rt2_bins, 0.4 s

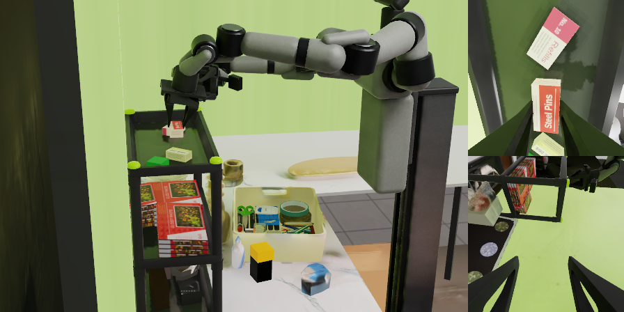R 470 -259 430, 43 90 -11, 0 12 99, 58. L 591 214 486, 20 -15 -97, -98 3 -20, 30. Camera 753 1793 1003, -17 -92 -35, -98 19 0

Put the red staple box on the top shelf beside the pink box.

0 128 128 128 128 128 128 88 131 127 123 128 128 128 205
